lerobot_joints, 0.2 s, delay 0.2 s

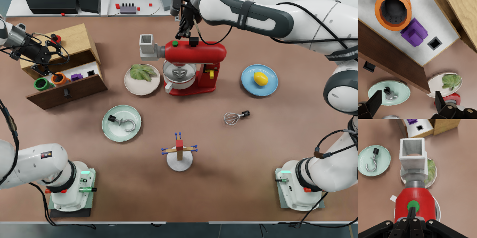R joints 23 25 23 -81 10 121 -49, 518 26 366, 1 42 -91, 100 -3 -1, 0. L joints 15 0 2 -128 -29 111 -33, 467 563 229, -6 -51 -86, 91 -38 16, 85. Camera -106 22 1058, 36 1 -93, 0 -100 -1
{"right_j1.pos": 23.1, "right_j2.pos": 24.9, "right_j3.pos": 23.1, "right_j4.pos": -81.5, "right_j5.pos": 10.0, "right_j6.pos": 121.3, "right_j7.pos": -48.5, "right_grip.pos": 0, "left_j1.pos": 15.5, "left_j2.pos": -0.1, "left_j3.pos": 1.6, "left_j4.pos": -128.5, "left_j5.pos": -29.1, "left_j6.pos": 111.4, "left_j7.pos": -32.8, "left_grip.pos": 95}

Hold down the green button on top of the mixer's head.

{"right_j1.pos": 23.1, "right_j2.pos": 24.9, "right_j3.pos": 23.1, "right_j4.pos": -81.5, "right_j5.pos": 10.0, "right_j6.pos": 121.3, "right_j7.pos": -48.5, "right_grip.pos": 0, "left_j1.pos": 14.2, "left_j2.pos": 11.1, "left_j3.pos": -1.4, "left_j4.pos": -122.7, "left_j5.pos": -51.7, "left_j6.pos": 99.4, "left_j7.pos": -35.5, "left_grip.pos": 100}
